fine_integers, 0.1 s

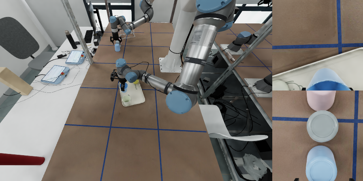R 691 -284 96, 0 2 -100, -100 -1 0, 87. L 522 440 91, 3 -2 -100, -3 -100 2, 76. Camera 377 1052 914, 3 -58 -82, -100 -4 -1
69095,-28431,9565,-22191,22055,140,8741,52164,43964,9053,31189,-525,447,7583

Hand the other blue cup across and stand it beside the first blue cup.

66726,-24190,15828,-22288,20139,766,8764,51655,41495,14966,29603,-2054,3111,3649
